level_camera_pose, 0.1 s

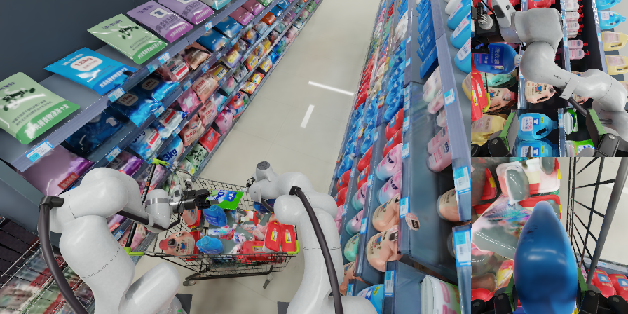R 213 1316 721, 14 99 -3, 14 1 99, 67. L -66 1012 561, 98 0 20, 0 -100 0, 87. Camera 2151, 1 78 63, 100 -2 0
R553829430514599497514501599067 L484753390598500520500400500087

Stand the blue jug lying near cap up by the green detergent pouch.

R552808430514599498514500599026
